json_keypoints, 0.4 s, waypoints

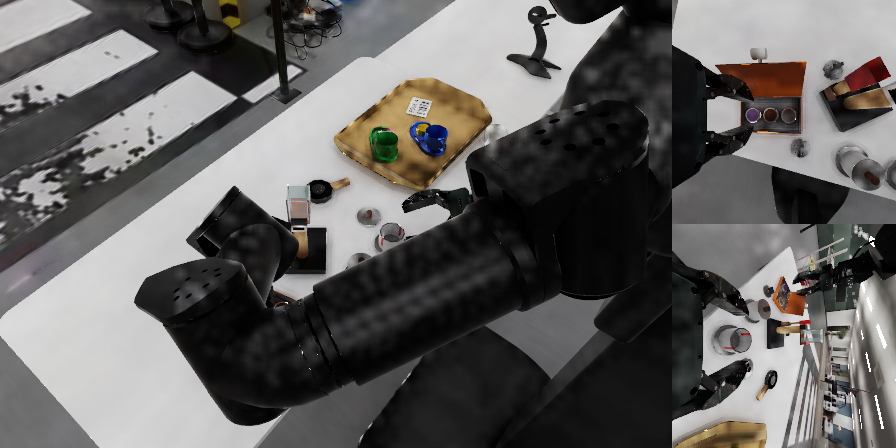R 293 -66 84, 72 57 -40, 62 -78 0, 83. L 378 313 76, 0 0 -100, -98 -21 0, 49. Camera 5 535 918, 38 -48 -79, -78 -62 0
{"right": {"points": [207.4, -135.3, 131.8, 261.4, -26.3, 84.5, 325.6, -106.6, 84.2]}, "left": {"points": [377.7, 313.7, 195.8, 344.6, 305.8, 75.6, 411.9, 320.5, 75.9]}}

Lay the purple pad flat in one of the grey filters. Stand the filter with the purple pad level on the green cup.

{"right": {"points": [234.5, -133.6, 95.4, 277.5, -19.2, 49.0, 349.7, -93.5, 48.3]}, "left": {"points": [371.5, 324.0, 145.2, 337.7, 315.8, 25.2, 405.8, 330.5, 25.2]}}
